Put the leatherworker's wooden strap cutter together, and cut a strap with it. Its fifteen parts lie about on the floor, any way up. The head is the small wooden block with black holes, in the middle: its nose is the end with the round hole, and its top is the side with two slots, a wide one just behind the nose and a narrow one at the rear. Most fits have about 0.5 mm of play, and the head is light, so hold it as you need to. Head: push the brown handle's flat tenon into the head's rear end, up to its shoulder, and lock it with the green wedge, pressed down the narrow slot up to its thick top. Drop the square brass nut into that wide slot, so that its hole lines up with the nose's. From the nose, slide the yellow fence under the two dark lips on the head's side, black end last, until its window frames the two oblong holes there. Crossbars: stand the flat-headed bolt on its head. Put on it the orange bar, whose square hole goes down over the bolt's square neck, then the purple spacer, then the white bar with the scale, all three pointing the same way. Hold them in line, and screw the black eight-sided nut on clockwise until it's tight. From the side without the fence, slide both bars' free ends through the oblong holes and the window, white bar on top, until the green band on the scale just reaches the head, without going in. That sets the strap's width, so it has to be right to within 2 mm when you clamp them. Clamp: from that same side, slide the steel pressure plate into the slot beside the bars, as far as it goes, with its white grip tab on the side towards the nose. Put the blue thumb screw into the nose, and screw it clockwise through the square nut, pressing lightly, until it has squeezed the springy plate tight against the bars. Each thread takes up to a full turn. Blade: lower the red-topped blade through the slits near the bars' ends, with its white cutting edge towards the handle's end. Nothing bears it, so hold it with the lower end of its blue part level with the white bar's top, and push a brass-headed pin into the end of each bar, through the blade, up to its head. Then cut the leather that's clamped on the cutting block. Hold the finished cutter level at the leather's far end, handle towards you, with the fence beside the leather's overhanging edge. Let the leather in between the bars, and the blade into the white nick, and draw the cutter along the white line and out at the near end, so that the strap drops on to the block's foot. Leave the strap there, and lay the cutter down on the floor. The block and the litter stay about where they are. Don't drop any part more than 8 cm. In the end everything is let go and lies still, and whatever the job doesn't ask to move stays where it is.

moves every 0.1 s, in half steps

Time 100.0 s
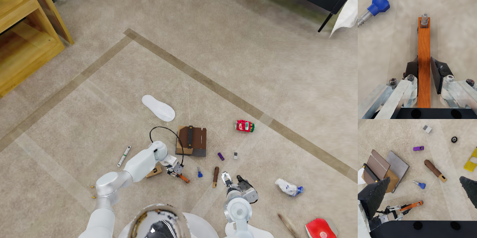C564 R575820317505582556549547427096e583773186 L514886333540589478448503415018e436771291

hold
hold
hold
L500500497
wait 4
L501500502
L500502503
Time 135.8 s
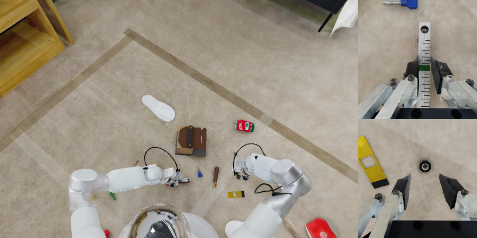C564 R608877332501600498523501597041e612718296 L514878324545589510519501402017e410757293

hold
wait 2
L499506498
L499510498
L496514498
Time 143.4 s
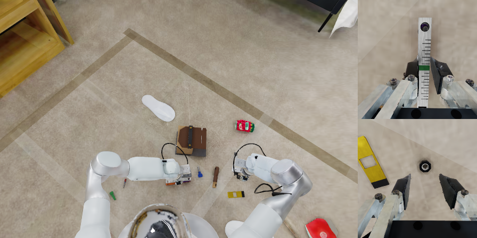C564 R608877332501600498523501597041e612718296 L514878325515599505516502401017e432744310

L496510498e515488508
L495512497e519486510
L492512499
L493510498
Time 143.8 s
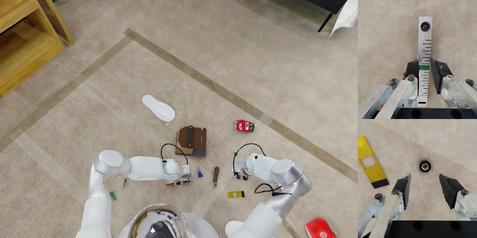C564 R608877332501600498523501597041e612718296 L514879325516599505516502401017e434742311

L496506498
L496504498
L495504497
L495504497
L495504497
L495504497
L496504498
L496502498
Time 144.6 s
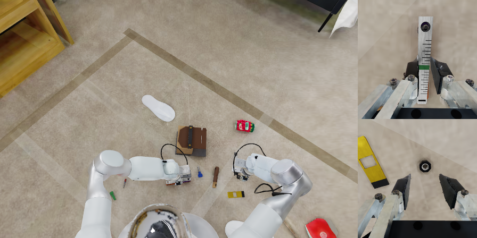C564 R608877332501600498523501597041e612718296 L513880325515599504516502401017e435742311

hold
hold
L497496500499500508490
L497492500499500517490
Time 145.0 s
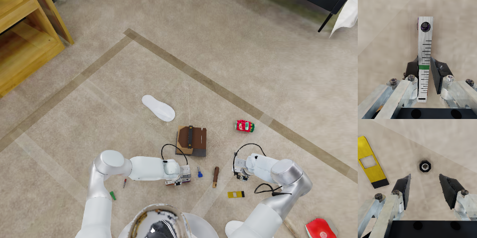C564 R608877332501600498523501597041e612718296 L512880324511599504516502401017e437742311

L507486505497500518490
L511484507499500517490e572460520
L511484509500500516490e571454521
L505486512502504509490
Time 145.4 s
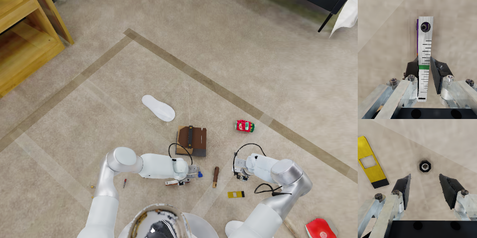C564 R608877332501600498523501597041e612718296 L512877323499600502516502401017e447737314

L501492510
L504494505
L508494504
L508494504
L508494504
L508494504
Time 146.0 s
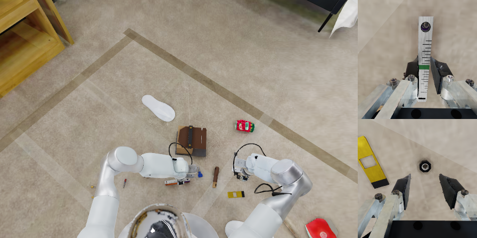C564 R608877332501600498523501597041e612718296 L511877324498600502516502401017e448736314

L507494502
L506496500
L504498499
hold
